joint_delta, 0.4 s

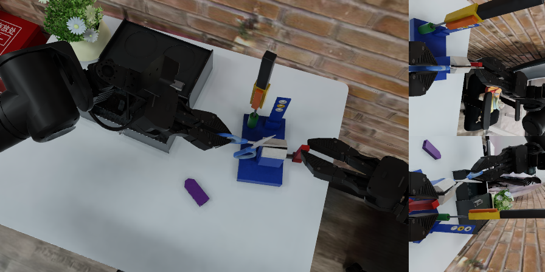R joints -13 -52 23 -106 -39 15 51, 462 -93 136, 22 92 -34, 97 -24 -3, 23. L joints -28 60 -29 -123 42 41 -43, 415 76 158, 19 -80 -57, -97 -24 1, 9. Camera 174 15 771, 35 14 -93, 38 -93 0

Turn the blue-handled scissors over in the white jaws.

R506402444343421626443509 L361453431629408406232491
